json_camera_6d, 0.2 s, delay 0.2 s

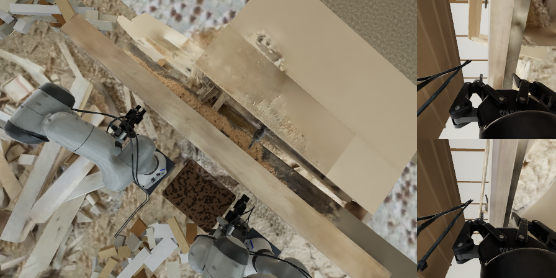R 214 322 1027, 57 -81 11, 1 14 99, 80. L -399 -186 1102, 62 -78 11, 1 14 99, 81. Camera 1094, 0 -14 -99
{"right": {"position": [0.214, 0.322, 1.027], "rotation": [0.820, 0.566, -0.088, 0.007, 0.145, 0.989], "gripper": 0.080}, "left": {"position": [-0.399, -0.186, 1.102], "rotation": [0.788, 0.609, -0.092, 0.006, 0.141, 0.990], "gripper": 0.081}}

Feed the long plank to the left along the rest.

{"right": {"position": [0.232, 0.302, 1.035], "rotation": [0.822, 0.564, -0.085, 0.003, 0.143, 0.990], "gripper": 0.080}, "left": {"position": [-0.383, -0.204, 1.110], "rotation": [0.781, 0.617, -0.091, 0.006, 0.138, 0.990], "gripper": 0.080}}
